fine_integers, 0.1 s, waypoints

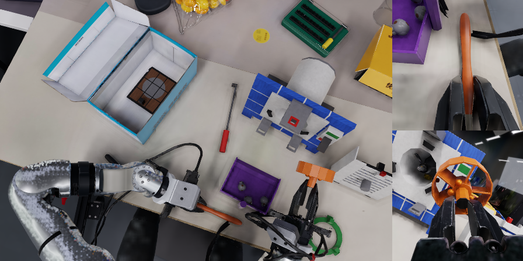R 295 -161 145, 97 7 22, -6 -86 51, 13. L 190 20 13, 0 -80 -60, -100 0 -1, 12. Camera 140 12 807, 25 11 -96, 39 -92 0
29499,-16053,14485,16660,5399,21366,1269,18994,2037,1294,16628,-16753,8335,1177

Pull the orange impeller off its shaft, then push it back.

29460,-15862,14508,16570,5578,21403,0,18877,2034,1240,16607,-16734,8272,0
